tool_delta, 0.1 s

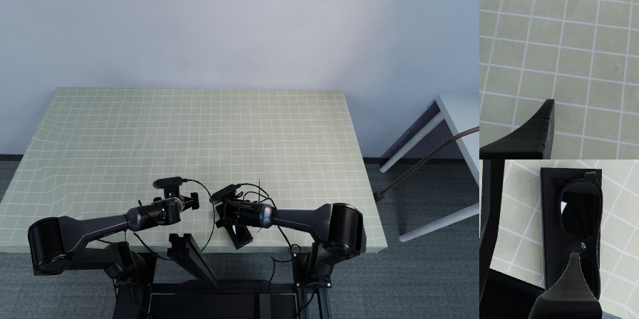R 9 849 269, 5 96 27, 88 -16 44, 57. L -197 856 320, -9 89 46, 99 2 16, 91. Camera 957, 1 87 50, 100 -2 0

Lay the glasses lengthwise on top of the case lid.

R485539471510503503503 L500500500500500500501
